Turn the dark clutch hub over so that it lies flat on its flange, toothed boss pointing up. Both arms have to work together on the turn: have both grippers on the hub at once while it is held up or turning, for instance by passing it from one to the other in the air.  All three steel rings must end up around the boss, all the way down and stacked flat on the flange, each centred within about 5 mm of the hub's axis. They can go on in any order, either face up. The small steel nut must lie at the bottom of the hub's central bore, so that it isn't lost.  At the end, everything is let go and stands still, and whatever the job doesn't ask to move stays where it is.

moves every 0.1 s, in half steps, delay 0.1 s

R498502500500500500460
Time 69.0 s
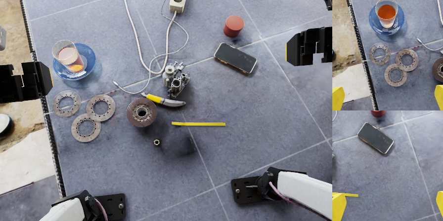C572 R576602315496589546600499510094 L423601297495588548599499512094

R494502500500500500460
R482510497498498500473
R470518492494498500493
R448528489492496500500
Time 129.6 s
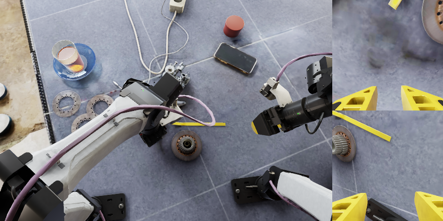C572 R562649285454589494582545535049 L481661283498600498556500417025

L418486528504522494500
L418486528504522496500
L418486528506524496500
L420486528506524496500
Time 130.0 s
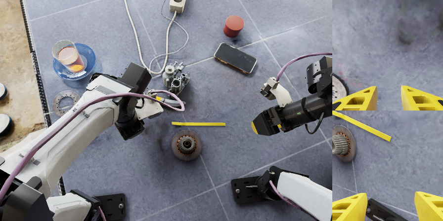C572 R562649285454589494582545535049 L466661287498600498552499415025

L419488526506524496500
L418488528506524496500
L418488528506524496500
L419488526504524496500
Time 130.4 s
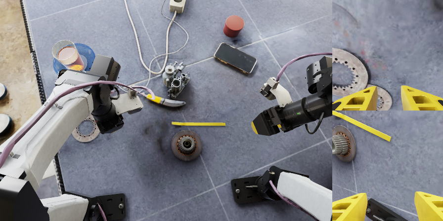C572 R562649285454589494582545535049 L452661291499600498548499412025

L420488528504524498500
L420488532504524498500
L420488536504524498500
L418490538504524498500
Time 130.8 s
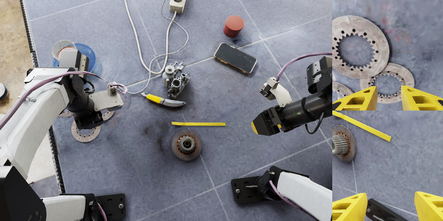C572 R562649285454589494582545535049 L438661294499600498543499410025

L418490536504524498500
L418490534504524498500
L445490525504520498500
L453492524504518498500
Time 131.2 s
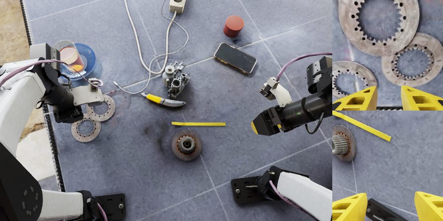C572 R562649285454589494582545535049 L424662298499600499538499407025

L457492522504518498500
L459492522504514498500
L459498520504512498500
L469502518504510498500
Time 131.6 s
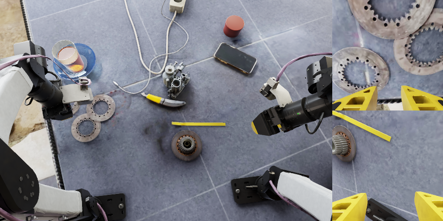C572 R562649285454589494582545535049 L418662300499600499533499406025

L477502517504510498500
L485504515504508500500
L489504515504506500500
L491506514504504500500
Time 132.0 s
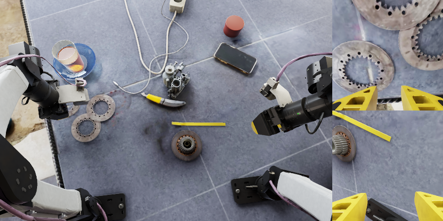C572 R562649285454589494582545535049 L416664301499600499530499405025

L493510510
L494512508
L496510504
L496510500
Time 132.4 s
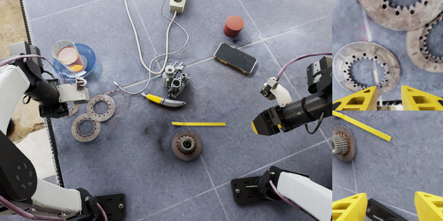C572 R562649285454589494582545535049 L415666302498600500530501405025

L496508498
L498506498
L498504498
L498504498
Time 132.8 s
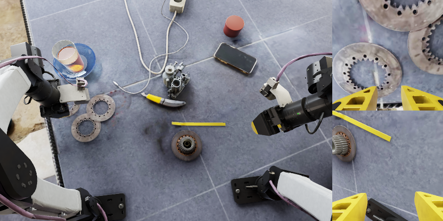C572 R562649285454589494582545535049 L415666303498600501530501404025

L498502496
L498502496
L498502496
L498502496
L498502496
L498502496
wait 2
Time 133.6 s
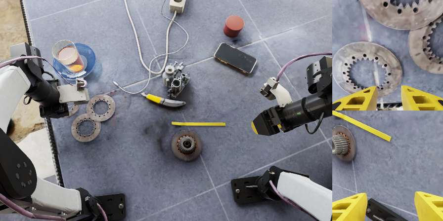C572 R562649285454589494582545535049 L415667302498600500529501404025

hold
hold
L502502496500500498516
L500504496500500498516
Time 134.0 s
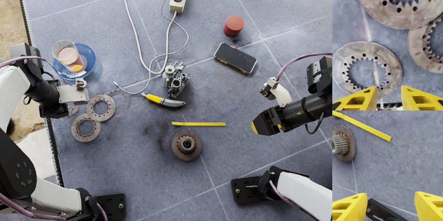C572 R562649285454589494582545535049 L415667302499600500529500404035

L498510492500500498509
L498512494
L498518496
L498518502
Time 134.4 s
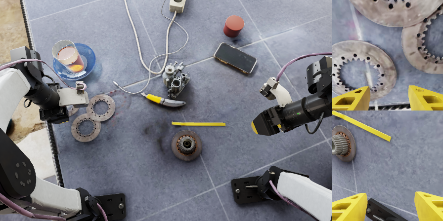C572 R562649285454589494582545535049 L414669299499600498529498404040

L498520508
L499522510
L499516510
L499514510
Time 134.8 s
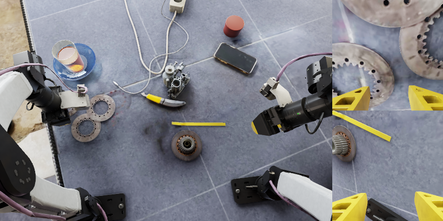C572 R562649285454589494582545535049 L414673299499600498529498404040

L499512512
L499514510
L500516508
L502516508
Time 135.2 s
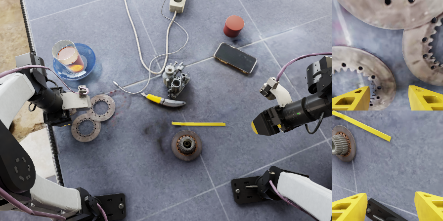C572 R562649285454589494582545535049 L414675299499600498529499404040

L499512510
L499512510
L499514510
L499514510
L500514508
L500512508
L502512508
L502512508
L502514508
L500512508
L500512508
L502512508504500500495
L502512508504500500495
L500512508504500500491
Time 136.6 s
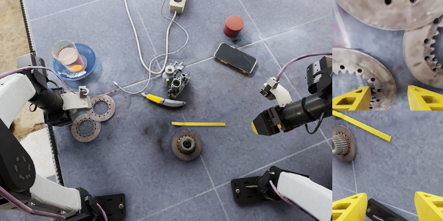C572 R562649285454589494582545535049 L414675300499600499528499404035

L502512506502500500491
L502512504502500498491
L502512504502500498491
L502512504502500500491
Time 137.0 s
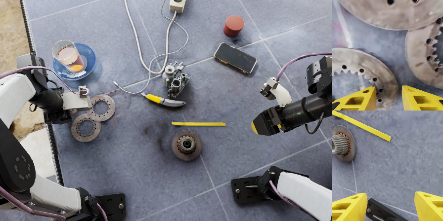C572 R562649285454589494582545535049 L414675300499600499528500404023

L502512506502500500491
L502512504502500500495
L502512504502500500495
L502512504502500500495
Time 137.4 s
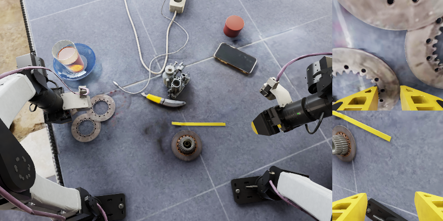C572 R562649285454589494582545535049 L414675300499600499528500404022

L502512504502500500506
L502512504
L502512504
L502512504
L502512504
L502502504
L502494504
L502470504
L502446504
L506420502
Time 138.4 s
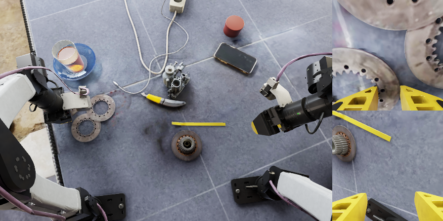C572 R562649285454589494582545535049 L414674299500600498528498404022

L510400507504498500500
L526400501506498500500
L542414492504496500500
L567440480
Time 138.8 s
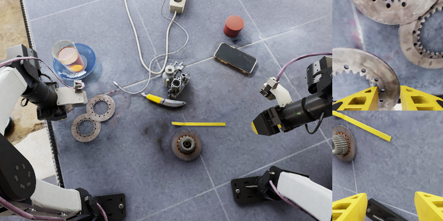C572 R562649285454589494582545535049 L416663299499600498528498404022

L581456474500492498500
L588470473500490498500
L590478469500486498500
L590480469500484498500
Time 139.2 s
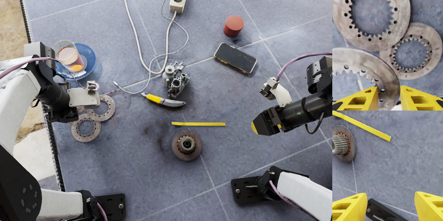C572 R562649285454589494582545535049 L429660295500600495527496404022

L590478471502484498500
L588478473502484498500
L588480473502482496500
L588482471502482496500
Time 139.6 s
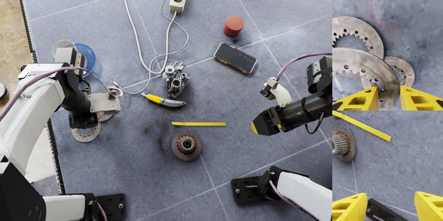C572 R562649285454589494582545535049 L443660291500600493529494405022

L590482471502482496500
L590480471502482496500
L590480471500482496500
L588482471500480496500
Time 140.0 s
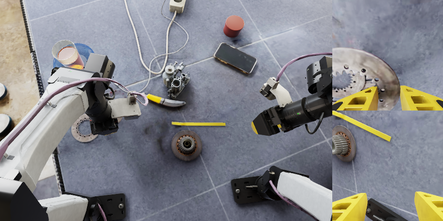C572 R562649285454589494582545535049 L458659286501600492532492406022

L588482471500480496500
L588482471500480494500
L590482473500480494500
L591480477500482494500
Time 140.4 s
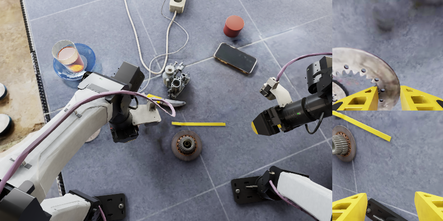C572 R562649284454589494582545535049 L471659280502599489535489407022

L593480479500482494500
L595482481500482494500
L595484481500482496500
L595484481500482494500
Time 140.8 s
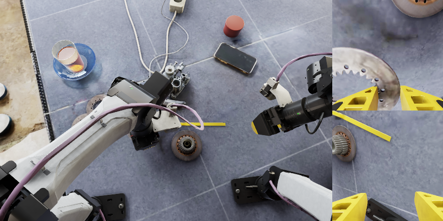C572 R562649284454589494582545535049 L485658275503599488538488408022

L597484481500482494500
L597484479500482494500
L599484479500482494500
L599484479500482494500
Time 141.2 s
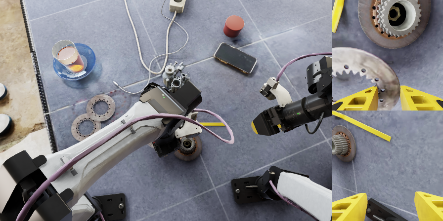C572 R562649284454589494582545535049 L499658271503599486541486410022

L593484481498484492500
L569484488500486492500
L559486489500486494500
L553488491500488494500
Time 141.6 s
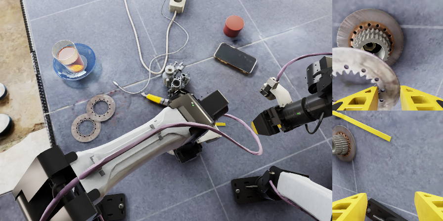C572 R562649284454589494582545535049 L509658267505599485545484412022

L552490493502490494500
L544496494502492494500
L538498498502494494500
L534496502502494492500
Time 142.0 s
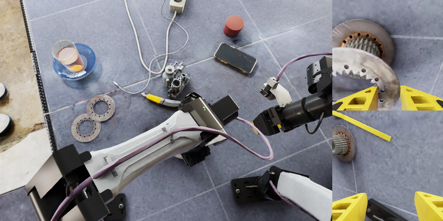C572 R562649284454589494582545535049 L513659266504599483547483413022

L532498506504496492500
L528500505505498490500
L526500505504498492500
L522504503504498492500
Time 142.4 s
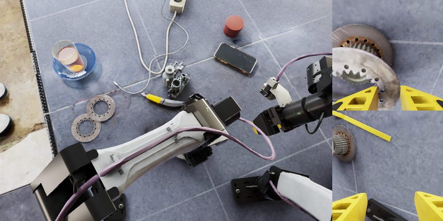C572 R562649284454589494582545535049 L515660266505599484548483414022

L518510501504498494500
L516510501502498494500
L514508499
L514504501
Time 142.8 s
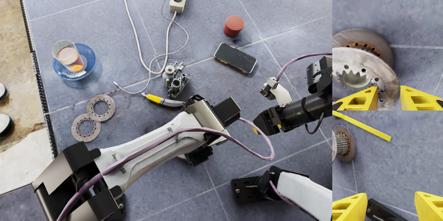C572 R562649284454589494582545535049 L516662266506599484548483414022

L514500501
L512498499
L512498499
L512498499
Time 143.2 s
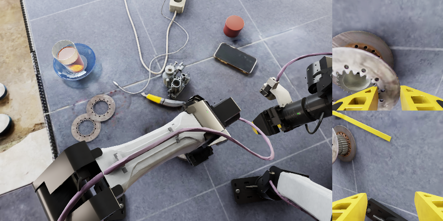C572 R562649284454589494582545535049 L516662266507599484548483414022

L512498499
L512498499
L512498499
L510498499
L508498498
L504498500
hold
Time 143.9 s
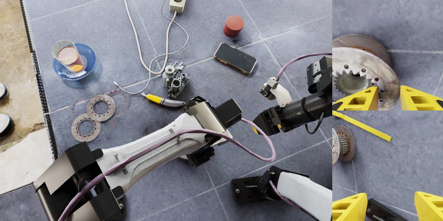C572 R562649284454589494582545535049 L517662266508599485548483414022

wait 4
L500500500
L502502498
L502506498
L502510498
L502516498
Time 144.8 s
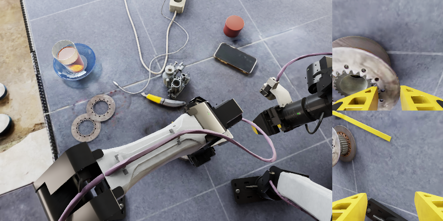C572 R562649284454589494582545535049 L518663266509599485548483414022

L500518498
L500520498
L500516498
L502512500
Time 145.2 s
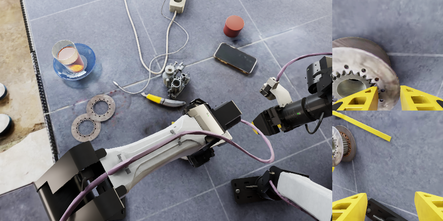C572 R562649284454589494582545535049 L518665266508599485548483414022

L502508500
L502506500
L500506500
L498506498
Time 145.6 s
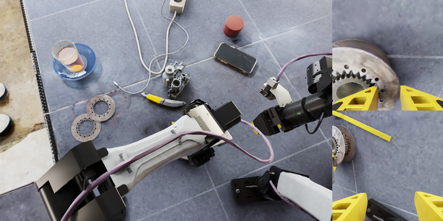C572 R562649284454589494582545535049 L518666266509599485548483414022

L498504498
L498504498
L498504498
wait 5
L500502500500500502514
L500500500500500502509
L500500500500500500505
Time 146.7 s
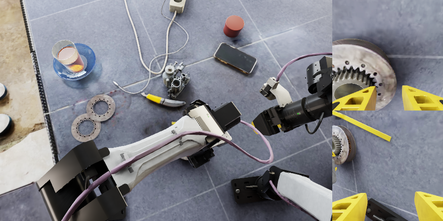C572 R562649284454589494582545535049 L518666265508598485548482414033

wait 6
L498498504
L498494504
L496482504
L494470504
L483460511502500502500
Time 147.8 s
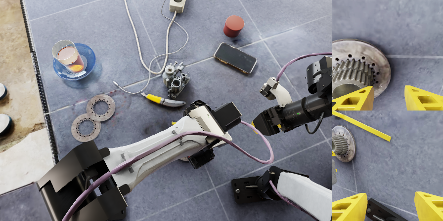C572 R562649284454589494582545535049 L518666265508598484548482414032

L475448517
L454450532508498498500
L438452539510498499500
L424462542512498499500
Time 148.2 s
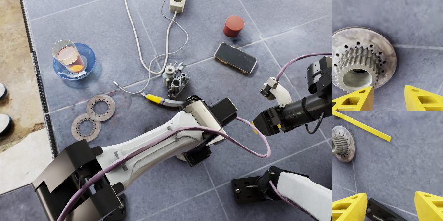C572 R562649284454589494582545535049 L513662268507599485551483416032

L414476539510500503500
L410484539508502504500
L410486541510504505500
L412484541510504503500
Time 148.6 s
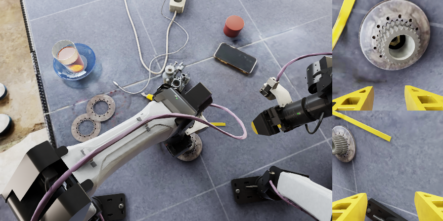C572 R562649284454589494582545535049 L499661275506599487555486418032

L412484541512504503500
L414482541512504503500
L416484542512506503500
L416486542512506503500
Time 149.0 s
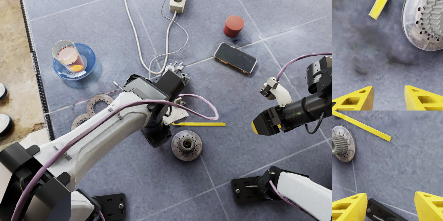C572 R562649284454589494582545535049 L485661281505599490557489419032

L416486540510506503500
L416486542512506503500
L416486542512506503500
L416486542512506503500
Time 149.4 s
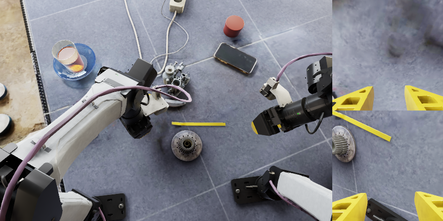C572 R562649284454589494582545535049 L472662288503600492560492420032

L416486544512506505500
L418486544514506505500
L422488542512508505500
L444486533512508503500
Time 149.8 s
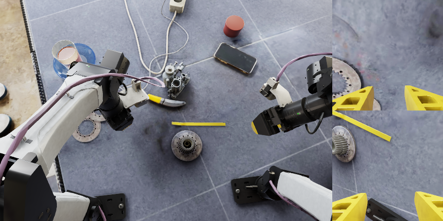C572 R562649284454589494582545535049 L458662293502600495562495422032

L452490532510508503500
L458492532510508503500
L460492532510506503500
L464498530508504502500
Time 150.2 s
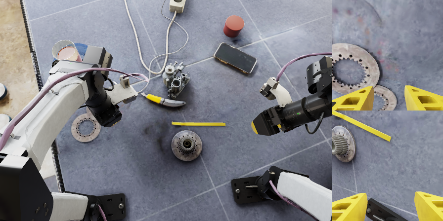C572 R562649284454589494582545535049 L451662296501600497561497421032

L473502527508504502500
L481502525506504502500
L487504519506504502500
L491508516504504502500
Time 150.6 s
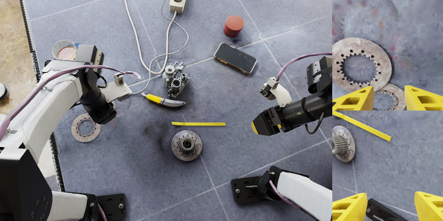C572 R562649284454589494582545535049 L448664298501600498561498421032

L493510514506504502500
L491514510
L492516506
L492512506
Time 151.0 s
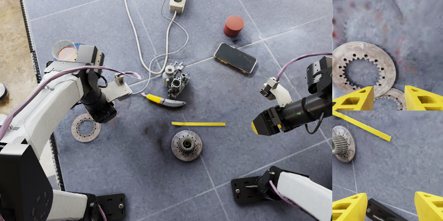C572 R562649284454589494582545535049 L448666299501600500560499420032

L492506506
L494502506
L492500504
L492500502
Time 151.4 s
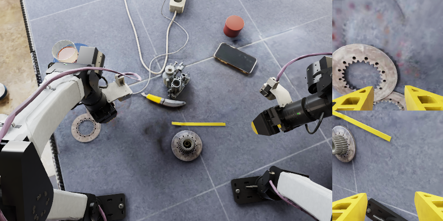C572 R562649284454589494582545535049 L448666300501600500560500420032

L492500500
L492500500
L492500500
L492498502
L492498502
L492498502
L492498502
L492500502
L494500502
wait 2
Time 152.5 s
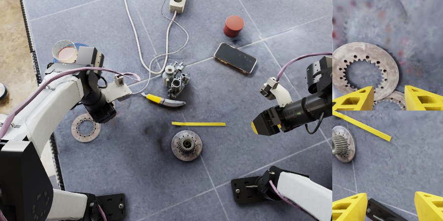C572 R562649284454589494582545535049 L448667300500600500560500420032

hold
L498500500500500502509
L498504498500500500509
L498510494500500500505
L499516490
L500520492
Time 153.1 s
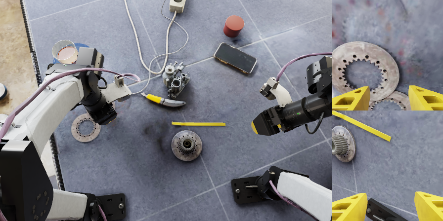C572 R562649284454589494582545535049 L447669298499600499560500420040

L500520498
L500520504
L500522504
L500522502
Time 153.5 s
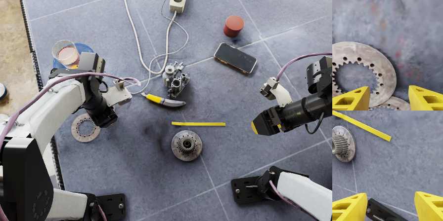C572 R562649284454589494582545535049 L447671298499600500560500420040

L500522504
L500516504
L500516504
L500516504
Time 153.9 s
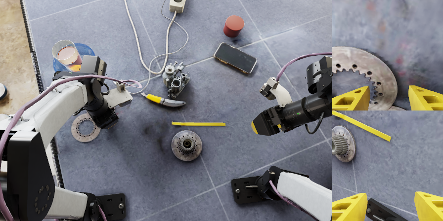C572 R562649284454589494582545535049 L447674298499600500560500420040

L500514502
L500512502
L500512502
L500512500
L500512498
L500514498
L500512498
L500512498
L500512498
L500512498
L500512498
L500512498498500500495
L500512498498500500495
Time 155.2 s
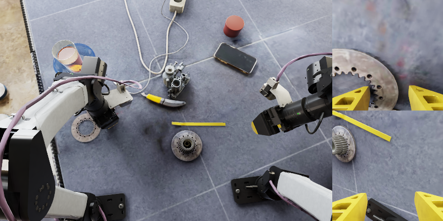C572 R562649284454589494582545535049 L447675298500600500560500420039

L500512500500500500491
L498512500500500500491
L498512500500500502491
L498512500500500502491
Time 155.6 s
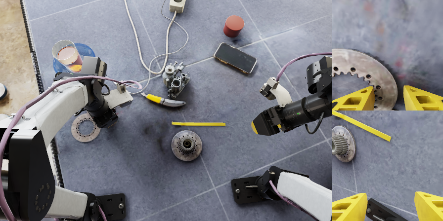C572 R562649284454589494582545535049 L448675298500600500560500420027

L498512500500500502491
L498512500500500500491
L500512500500500500491
L500512500500500500495
